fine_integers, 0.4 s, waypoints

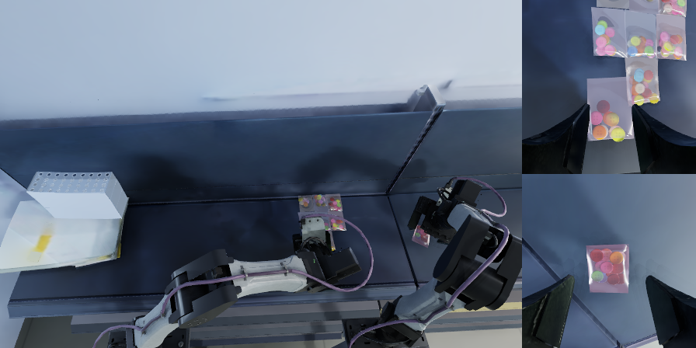R 270 -511 31, 35 -22 -91, -53 -85 0, 81. L 228 -144 56, 80 -9 -59, 0 -99 16, 47. Camera -89 15 914, 57 -2 -82, -5 -100 -1
26989,-51069,3125,28404,-8210,6225,8108,22754,-14396,5643,26814,1056,13454,4714

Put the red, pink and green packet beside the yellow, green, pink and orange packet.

27101,-51013,2298,28454,-8090,6240,8130,25144,-14727,3589,26602,984,13343,3407
